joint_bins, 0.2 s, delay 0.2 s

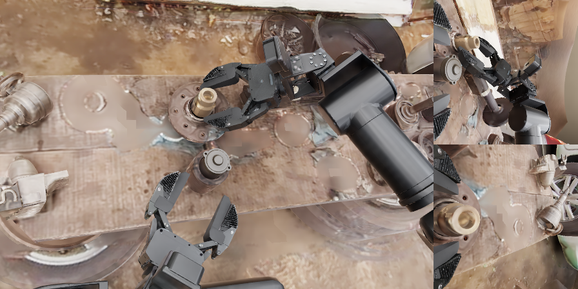R joints -37 -20 40 -69 -1 10 65, 495 8 73, 1 80 -60, 100 0 2, 66. L joints 143 119 70 -125 24 -21 54, 292 44 162, 83 -53 -18, -55 -83 -4, 67. Camera 149 197 713, 35 -29 -89, -11 -96 27

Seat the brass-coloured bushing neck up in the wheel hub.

129 115 121 108 122 140 136 204 128 128 128 128 128 128 128 211
